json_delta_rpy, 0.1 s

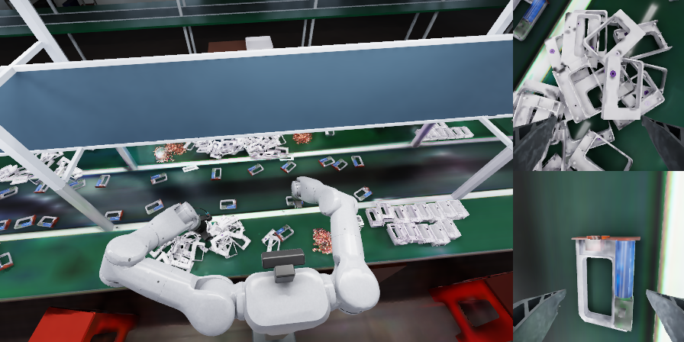R 582 -193 33, 29 -1 -96, -96 0 -29, 74. L 376 301 134, 13 -23 -96, -87 -50 0, 82. Camera -124 74 1224, 62 -4 -78, -9 -100 -2

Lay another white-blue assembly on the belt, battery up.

{"right": {"position": {"x": -7.9, "y": 0.2, "z": 19.0}, "grip": 0.91}, "left": {"grip": 1.00}}
